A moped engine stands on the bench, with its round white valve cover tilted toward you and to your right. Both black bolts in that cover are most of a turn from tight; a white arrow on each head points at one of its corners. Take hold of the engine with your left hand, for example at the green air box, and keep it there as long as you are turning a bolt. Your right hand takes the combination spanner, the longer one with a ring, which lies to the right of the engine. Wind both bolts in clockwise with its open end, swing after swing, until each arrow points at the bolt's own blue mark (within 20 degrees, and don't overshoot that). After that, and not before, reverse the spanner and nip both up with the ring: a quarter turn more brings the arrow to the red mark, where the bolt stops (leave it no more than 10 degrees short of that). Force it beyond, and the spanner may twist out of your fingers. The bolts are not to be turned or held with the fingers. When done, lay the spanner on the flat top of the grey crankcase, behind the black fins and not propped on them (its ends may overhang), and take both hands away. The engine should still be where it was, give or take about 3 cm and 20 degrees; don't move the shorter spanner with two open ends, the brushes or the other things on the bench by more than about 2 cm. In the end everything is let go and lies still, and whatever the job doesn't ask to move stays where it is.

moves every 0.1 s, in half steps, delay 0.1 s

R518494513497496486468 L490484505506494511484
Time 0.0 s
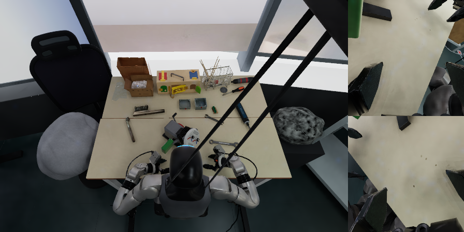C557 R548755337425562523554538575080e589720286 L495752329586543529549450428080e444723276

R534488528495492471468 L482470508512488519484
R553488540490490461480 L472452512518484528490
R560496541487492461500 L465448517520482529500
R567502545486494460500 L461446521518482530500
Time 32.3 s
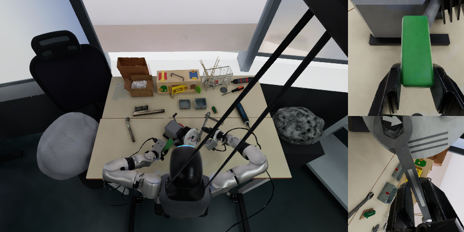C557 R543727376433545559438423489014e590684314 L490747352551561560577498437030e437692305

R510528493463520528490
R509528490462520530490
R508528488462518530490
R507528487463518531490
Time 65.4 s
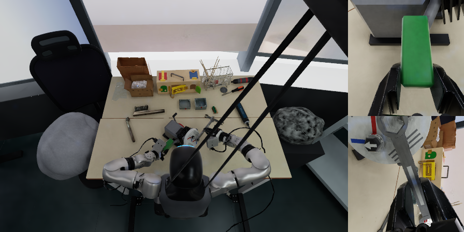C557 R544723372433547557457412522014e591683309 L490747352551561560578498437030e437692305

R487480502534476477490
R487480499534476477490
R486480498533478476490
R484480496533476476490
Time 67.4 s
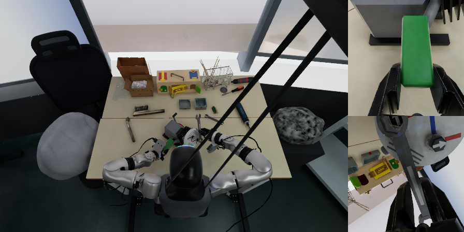C557 R536718368432544559428477435014e592681307 L490747352551561560578498437030e437692305

R498502496
R497504494
R497502494
R497502497
hold
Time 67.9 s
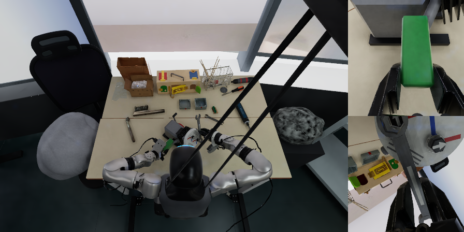C557 R536718368432544559428477434014e592681307 L490747352551561560578498437030e437692305

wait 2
R499502499
R497502500499500501490
R497502503
R497502503
R499502504
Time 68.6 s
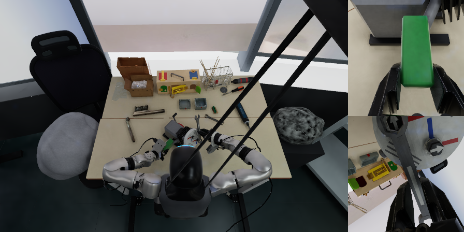C557 R535719367431545557429477433014e592682308 L490747352551561560578498437030e437692305

R499502507
R499502507
R502502507
R502502507
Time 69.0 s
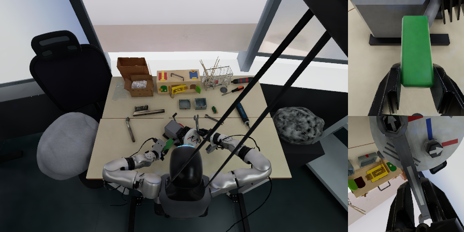C557 R534719368431545557430476433014e591682309 L490747352551561560578498437030e437692305

R500504506
R500504506
R500502506
R499502507
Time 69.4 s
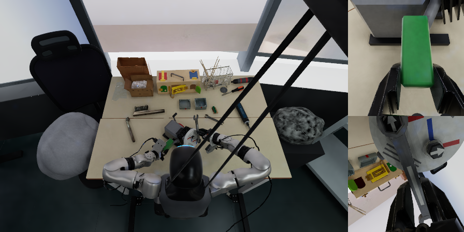C557 R534719368431545557429476433014e591682309 L490747352551561560578498437030e437692305

R498502509
R499502507
R502502504
hold
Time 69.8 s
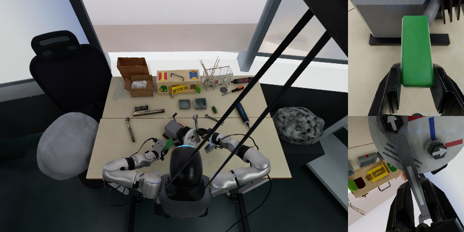C557 R533720369431545557429477433014e591682310 L490747352551561560578498437030e437692305

hold
hold
R500502506496504504490
R500504508493506507490
R506506514482512516490
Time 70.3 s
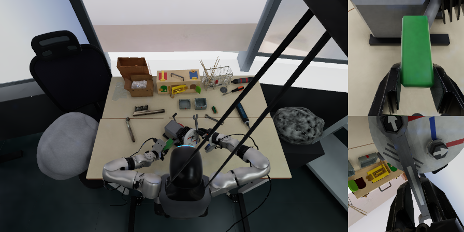C557 R533720369431544558429475434014e591682311 L490747352551561560578498437030e437692305

R515508516474518522490
R520510516467522527490
R522512515466522528490
R522514515466522528490
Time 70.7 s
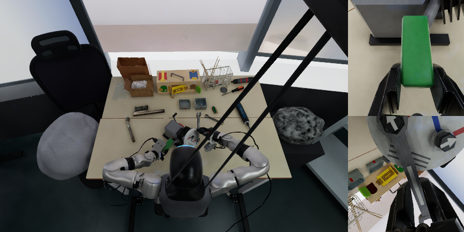C557 R535722372432544558427458446014e591683312 L490747352551561560578498437030e437692305

R520516513466522528490
R522518512464522527490
R520520510463522528490
R520520508463522528490
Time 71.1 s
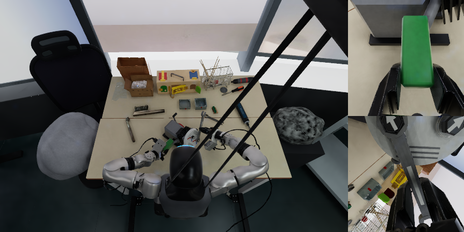C557 R539724374432545558430438466014e590684313 L490747352551561560578498437030e437692305

R519522506464522530490
R519522503466522528490
R517522502466522528490
R516524501464522530490
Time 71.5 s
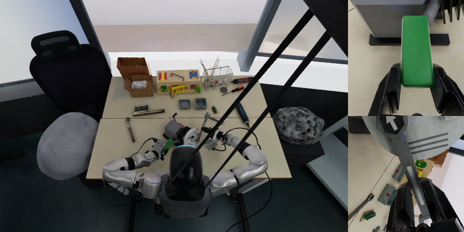C557 R542728376432545558438422489014e590685314 L490747352551561560578498437030e437692305

R517526499464522530490
R514526497464522530490
R513526495464520530490
R512526492463522528490
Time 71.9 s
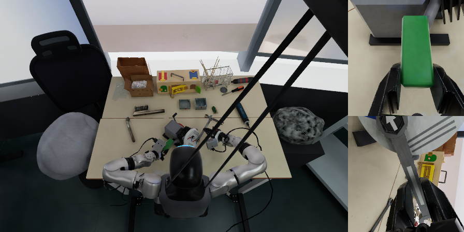C557 R545732376432546558452413512014e590687315 L490747352551561560578498437030e437692305

R511526491463520528490
R509526490463522528490
R508526488464522530490
R507524487467520527490
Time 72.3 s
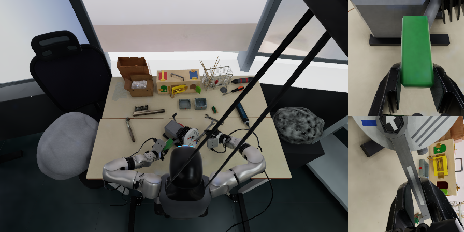C557 R547736375432547557469412535014e590689315 L490747352551561560578498437030e437692305

R505520488471518522490
R502516489475514521490
R501514490478514518490
R501514490478512518490
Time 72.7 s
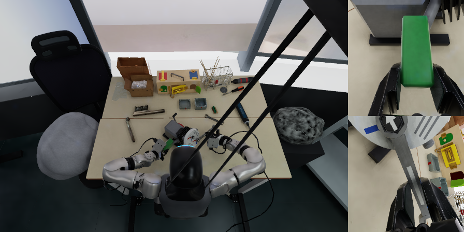C557 R548740373432547557485416551014e590691315 L490747352551561560578498437030e437692305

R501514490479512516490e504514493
R501512490482510516490e504514493
R500504494489506509490
R498500496494502503490
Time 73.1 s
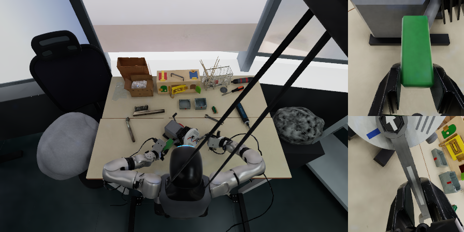C557 R549742372432547557496421561014e591692315 L490747352551561560578498437030e437692305

hold
hold
hold
R500492503508496494490
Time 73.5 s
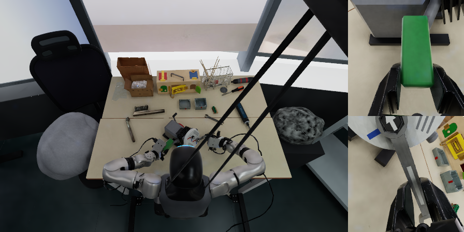C557 R549742372432547556496421562014e591692314 L490747352551561560578498437030e437692305

R502486507519490488490
R504484504521490486490
R506484500516490488490
R508486494508494494490
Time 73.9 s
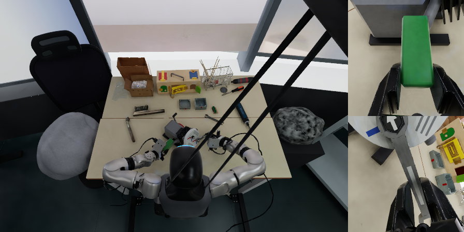C557 R549741372432546557490417555014e591692314 L490747352551561560578498437030e437692305

R511488491506496497490
R512464484497494489490 L499500501500500500534
R513438480491490478490 L500500500500500500534
R503438481491490481490 L497500503500498500529
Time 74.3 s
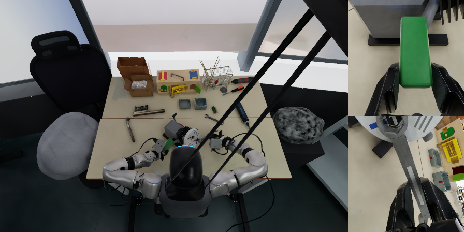C557 R553737371435551557482418554014e592689311 L490747352552561560577497436044e437692305

R481440482488490484490 L494502503500498503510
R467438486486490479490 L494502503
R466426493489490479490 L496502502
R452438496488490478490 L490492493
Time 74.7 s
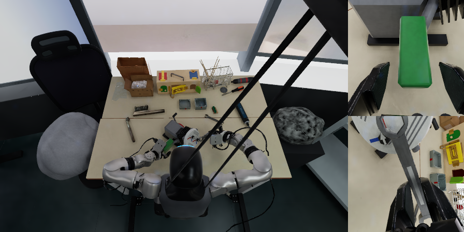C557 R550726369440563549469425558014e592683307 L490747352552561560577497436063e437691305

R442448501486490477490 L484482485
R435452505488492478490 L485476478
R431462510489492476490 L485472469
R430470514489494476490 L480470465
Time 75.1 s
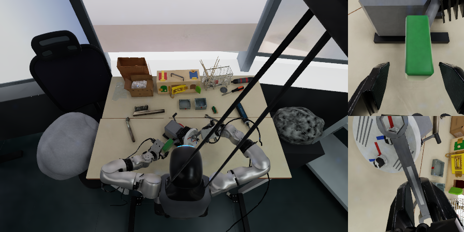C557 R540717369447575540454436562014e589679313 L487744350550561561578499437063e436687301

R430474517489494476490 L477468463
R434480524492498476490e442492572 L480466457
R430488528492496476490e428496572 L477462454
R431488531496496478490 L477462454
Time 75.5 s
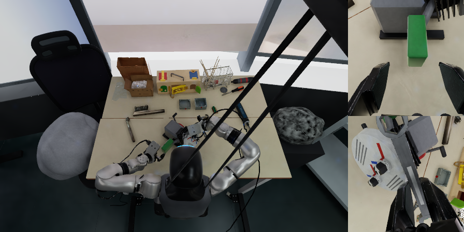C557 R526715371458586529441450564014e579677325 L482737345549561562578499438063e437678293

R436496537496496478490 L484468461
R436506537495496476490 L490474466
R441514535493496475490 L493478472
R451524536496496475490 L495488482
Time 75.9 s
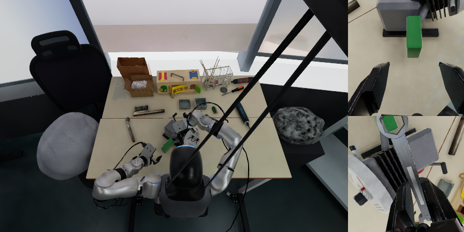C557 R513718374470593520432464563014e563677336 L478730339550561561578499437063e441669284

R455534537496496475490 L498496490e504498484
R462538536496496475490 L500502494
R481522529499498483490 L495508493496498499500
R497520527504502493490 L494510492493496499500
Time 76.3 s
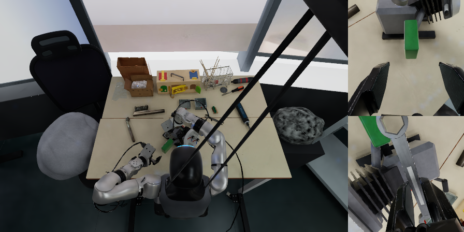C557 R502725377482598513424478562014e546681340 L478728338552560561577499436063e442668281

R500522524506502497490 L494508495
R489528517506500497490 L497504497
R494514516507500498490 L497504497
R502512515507500498490 L499502499
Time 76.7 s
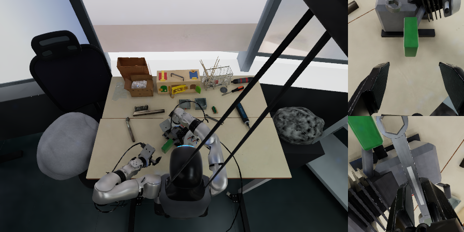C557 R501730380484598513425479563014e541685340 L478729338551561561577498437063e442668281

R505512513506498497490
R503512511506498497490
R502510510506498497490
R502508510506500497490
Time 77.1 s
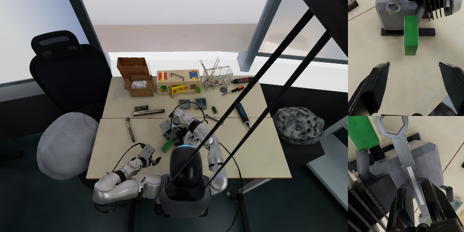C557 R501733380484598513425479563014e540687340 L478729337551561561578497437063e442668281

R502508510506500497490
R502508510506498497490
R503506508506498497490
R503502508506498497490
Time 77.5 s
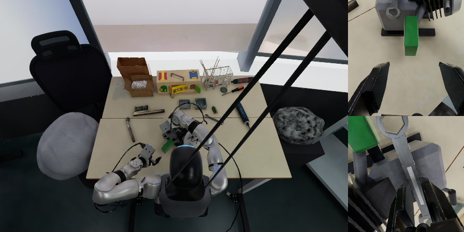C557 R501736381484598513425479563014e540688340 L478729338551561561578498437063e442668281

R503498508507498498490
R503496508506498497490
R502494507506498497490
R503494508506500497490
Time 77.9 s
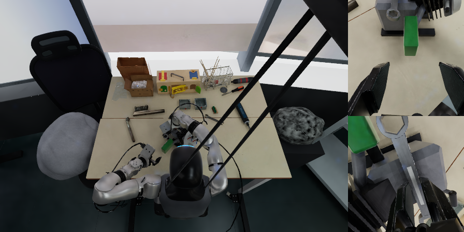C557 R500736381484598513425479563014e540688340 L478729337551561561578498437063e442668281

R505494507506500497490
R503494506
R500494506
R500496503
